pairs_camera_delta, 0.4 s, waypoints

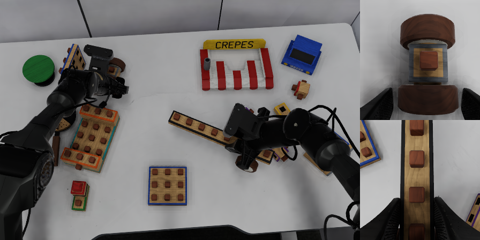R 124 48 875, -47 15 87, 41 -83 37, 31. L -195 -99 1043, 12 -8 99, 97 22 -10, 65. Camera 940, 0 -40 -92

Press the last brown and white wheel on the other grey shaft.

R: position x=+0 y=+0 z=+0 rotation rx=-0.1 ry=+0.1 rz=+0.0 grip=-31 | L: position x=+1 y=-4 z=-1 rotation rx=+1.1 ry=+0.3 rz=+0.1 grip=-55
